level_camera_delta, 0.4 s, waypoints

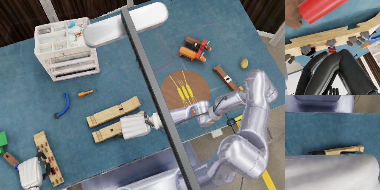R -55 1151 278, -19 98 -11, -92 -21 -34, 32, tips -14 96 114, -32 119 142, -31 74 86, -43 74 67, -58 71 57. L -374 1213 180, 52 66 54, -42 -35 84, 17, tips 18 97 113, 43 109 139, 34 77 77, 47 83 63, 62 81 51. Camera 1262, 0 94 35, 100 0 0

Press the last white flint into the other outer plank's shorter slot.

R500500500500500500506t500500500i500499500m500500500 L500501502501500500483t500500500
